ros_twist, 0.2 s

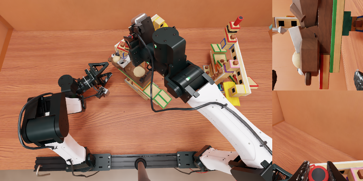R 393 46 378, 76 58 -28, 61 -79 0, 18. L 398 157 150, 57 -82 0, -1 0 -100, 96. Camera 60 34 796, 34 -1 -94, -3 -100 0

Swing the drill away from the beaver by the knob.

right_twist: {linear: {x: 0.039, y: 0.054, z: -0.001}, angular: {x: 0.00, y: -0.01, z: 0.02}}
right_gripper: {position: 0.014}
left_twist: {linear: {x: 0.000, y: 0.000, z: 0.000}, angular: {x: 0.00, y: 0.00, z: 0.00}}
left_gripper: {position: 0.096}
